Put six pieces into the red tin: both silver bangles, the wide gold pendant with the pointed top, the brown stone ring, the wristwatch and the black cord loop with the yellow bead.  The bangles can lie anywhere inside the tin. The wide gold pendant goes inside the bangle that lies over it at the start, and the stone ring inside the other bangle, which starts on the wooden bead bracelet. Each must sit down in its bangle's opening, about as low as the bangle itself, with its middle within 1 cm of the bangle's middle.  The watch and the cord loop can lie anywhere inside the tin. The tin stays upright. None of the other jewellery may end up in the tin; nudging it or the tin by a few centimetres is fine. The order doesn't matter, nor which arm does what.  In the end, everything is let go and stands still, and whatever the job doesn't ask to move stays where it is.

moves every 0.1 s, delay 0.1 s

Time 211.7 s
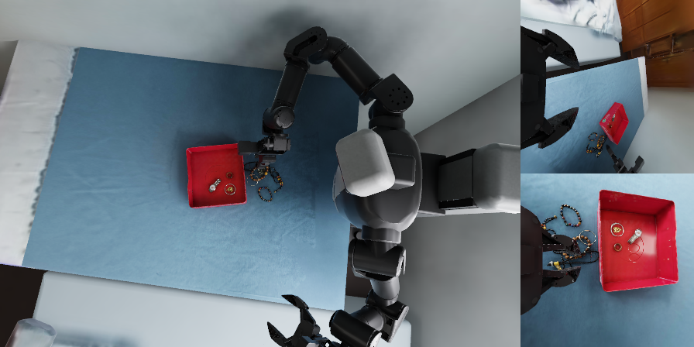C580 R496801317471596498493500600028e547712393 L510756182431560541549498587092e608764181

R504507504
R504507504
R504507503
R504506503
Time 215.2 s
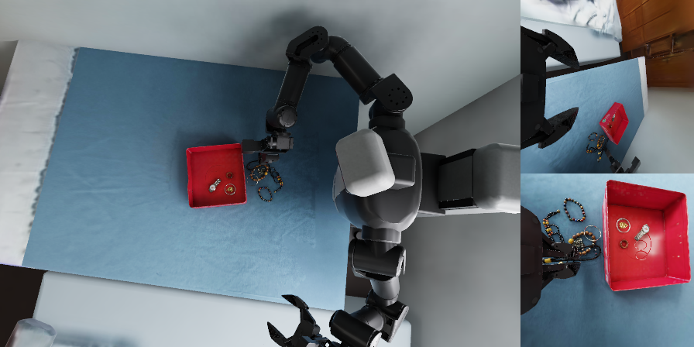C580 R500801319472596498493500600004e549713396 L510756182431560541549498587092e608764181

R498489500
R500498501
R500498500
R500498500
R499498500
R499498500
R499498500
R499498500
R499498500
R499498500
hold
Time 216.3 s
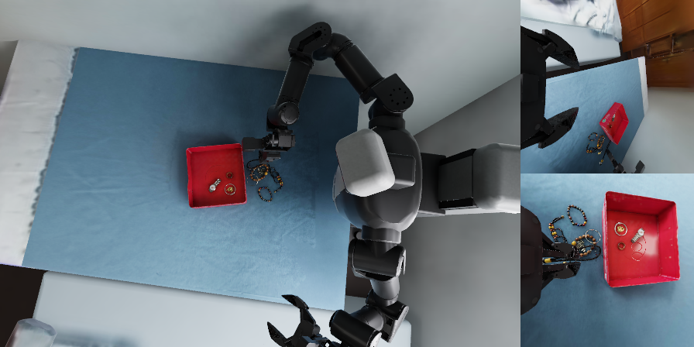C580 R500799319471596497493500600004e550711397 L510756182431560541549498587092e608764181

hold
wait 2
R500485501
R500469500500501500497
R481461499500502501497
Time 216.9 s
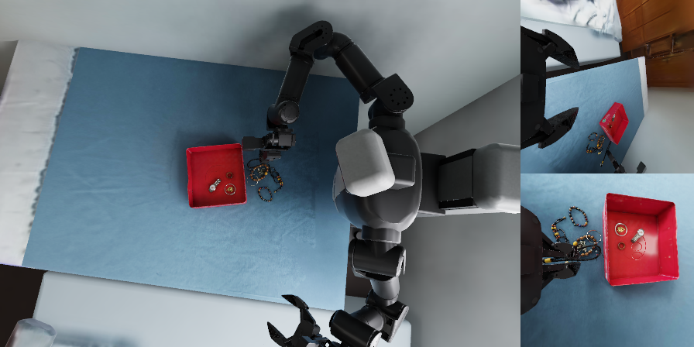C580 R501793320472596498494500600004e550709396 L510756182431560541549498587092e608764181

R467463499500502501497
R458477501500503501497
R460492501
R462500501500502500497e484490482
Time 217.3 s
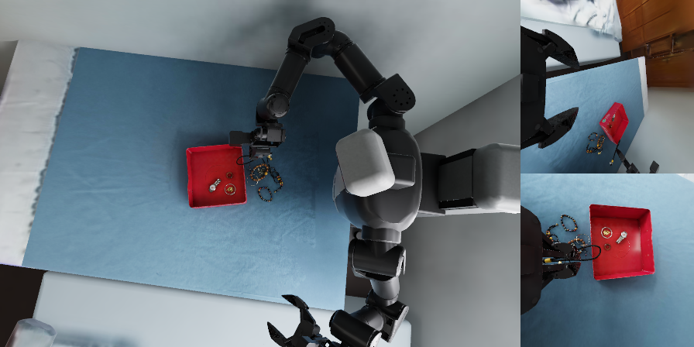C580 R487784320471596498496500600004e546703393 L510756182431560541549498587092e608764181

R477500500e490492488
R477500502501502500497
R471503501
R462502501500502500497
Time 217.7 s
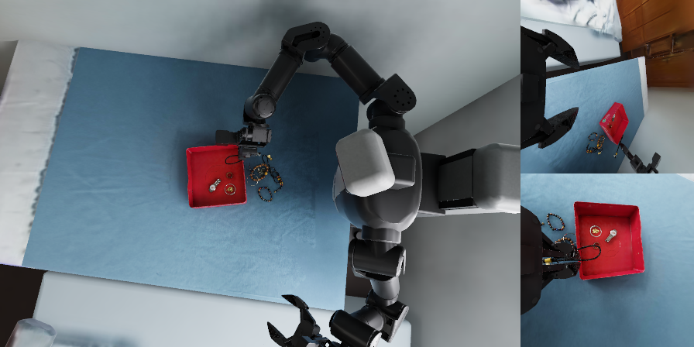C580 R475783320471596499498501600004e541701387 L510756182431560541549498587092e608764181

R476501502
R476502502501502501497
R470503501
R463503501501502500497
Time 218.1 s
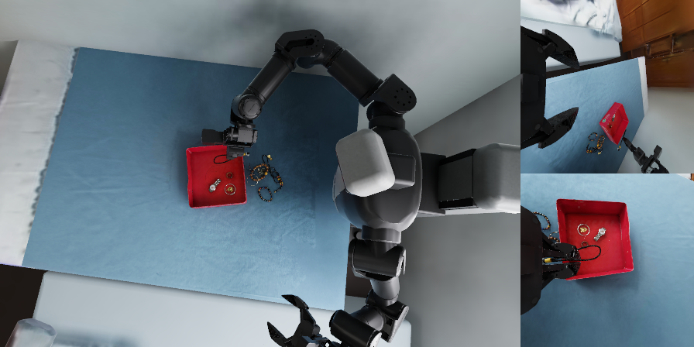C580 R464783320471596499500501600004e537701381 L510756182431560541549498587092e608764181

R477503502
R484515502500502500497
R484529501500502499497
R484534502
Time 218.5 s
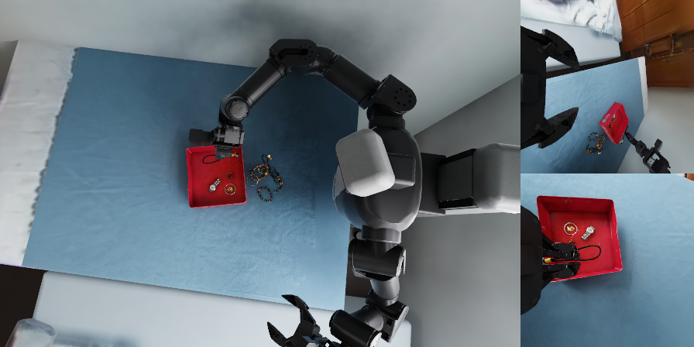C580 R455786320470595500502501600004e533702375 L510756182431560541549498587092e608764181

R492535501
R498538502
R503539502
R503534501
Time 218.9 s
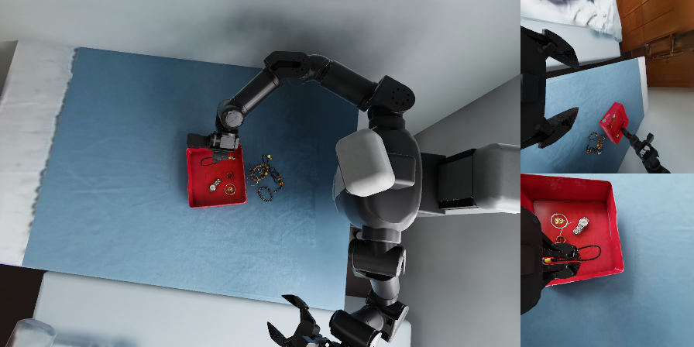C580 R452799321471596500503501600004e530708370 L510756182431560541549498587092e608764181

R502529501
R502519501
R502512501
R500509500
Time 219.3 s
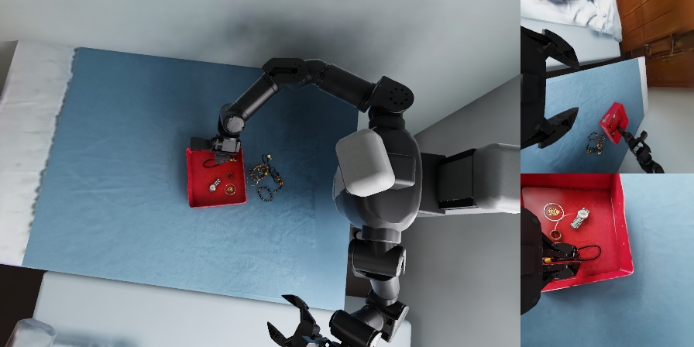C580 R452808321471596500503501600004e530713368 L510756182431560541549498587092e608764181

R501507500501501500514
R501505501501501500509
R502503500500500500507
R502503500
